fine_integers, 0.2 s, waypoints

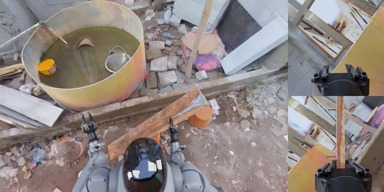R 431 -207 425, 99 9 11, 14 -56 -82, 19. L 380 400 629, 90 34 27, 43 -54 -73, 50. Camera -1 -1 1568, 49 1 -87, 1 -100 -1
43055,-20666,42514,-15482,7176,-16472,1922,37976,40019,62950,-14379,3636,-16094,4963

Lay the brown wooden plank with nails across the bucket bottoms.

43854,-21157,41315,-15381,7229,-16283,0,37987,40023,62950,-14375,3640,-16078,4978
